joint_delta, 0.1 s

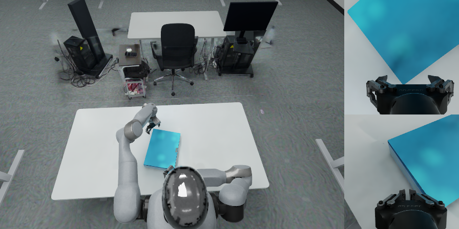R joints -31 59 -61 119 77 -38 54, 286 83 39, 37 42 -83, 74 -67 -1, 11. L joints -25 -82 121 -42 -37 -27 53, 630 159 65, -2 -3 -100, -65 76 -1, 101. Camera -89 40 1383, 56 -3 -83, -4 -100 0

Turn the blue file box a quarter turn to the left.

R527500476494508519497501 L540508453517551515500501
